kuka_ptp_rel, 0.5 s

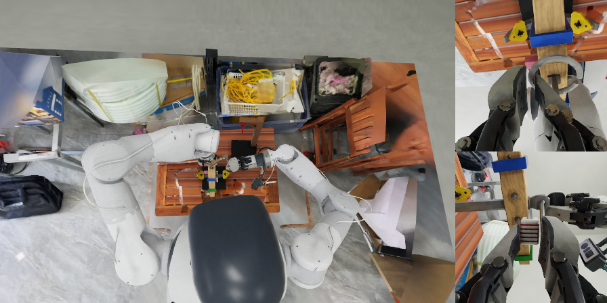R joints -42 -46 13 -81 -119 14 -64, 345 -2 250, -26 97 0, 6 1 100, 18. L joints -30 -69 40 -104 -66 46 -42, 365 103 274, -1 4 -100, -8 -100 -4, 6. Camera 73 3 1325, 30 1 -95, 4 -100 0

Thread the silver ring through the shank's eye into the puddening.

R: PTP_REL {A1 1.59, A2 -3.90, A3 0.04, A4 2.95, A5 -0.71, A6 0.46, A7 -1.45}
R: GRIP(1.1)
L: GRIP(0.0)
